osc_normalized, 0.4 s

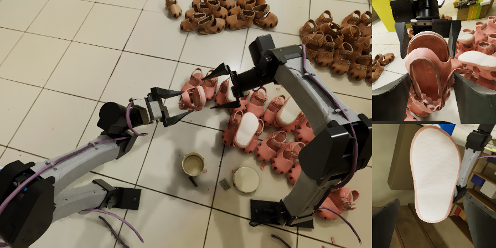R 336 -26 242, -21 89 -40, -86 -36 -35, 86. L 296 41 253, 30 -93 19, -87 -35 -34, 56. Camera 58 3 722, 34 7 -94, 9 -100 -4

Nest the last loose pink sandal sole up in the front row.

[-0.060, 0.143, 0.002, -0.016, 0.006, -0.013, -0.91, -0.001, -0.003, 0.003, 0.000, 0.000, 0.000, 0.62]
